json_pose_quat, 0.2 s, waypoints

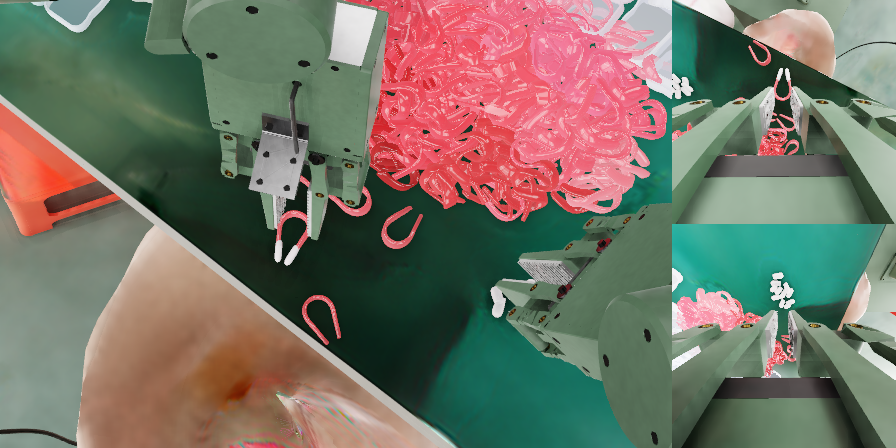R 518 -16 71, 11 36 -93, -99 6 -9, 14. L 467 140 49, -11 -6 -99, -41 91 -1, 20. Camera 281 -43 762, 26 21 -94, 62 -78 0
{"right": {"position": [0.518, -0.016, 0.071], "rotation": [0.168, -0.680, 0.708, 0.095], "gripper": 0.014}, "left": {"position": [0.467, 0.140, 0.049], "rotation": [0.060, 0.211, -0.975, 0.016], "gripper": 0.020}}

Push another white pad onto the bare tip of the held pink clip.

{"right": {"position": [0.529, -0.020, 0.067], "rotation": [0.144, -0.552, 0.816, 0.096], "gripper": 0.013}, "left": {"position": [0.467, 0.142, 0.024], "rotation": [0.061, 0.213, -0.975, 0.014], "gripper": 0.014}}
